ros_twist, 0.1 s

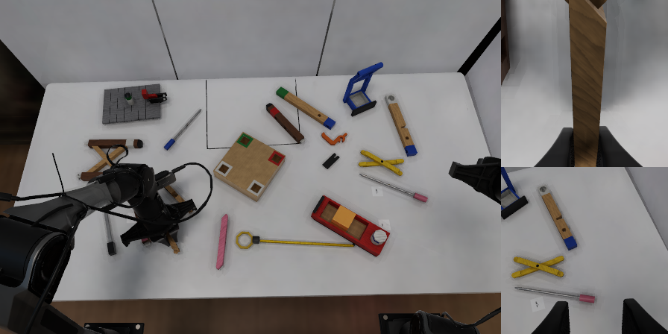R 242 -379 316, 65 -22 -73, -31 -95 1, 30. L 218 196 40, -24 -13 -96, 46 -89 0, 12. Camera 1 4 861, 43 1 -90, -3 -100 -2

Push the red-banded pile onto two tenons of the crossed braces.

right_twist: {linear: {x: 0.000, y: 0.000, z: 0.000}, angular: {x: 0.00, y: 0.00, z: 0.00}}
right_gripper: {position: 0.030}
left_twist: {linear: {x: 0.065, y: 0.012, z: 0.060}, angular: {x: 0.01, y: -0.05, z: -0.84}}
left_gripper: {position: 0.000}
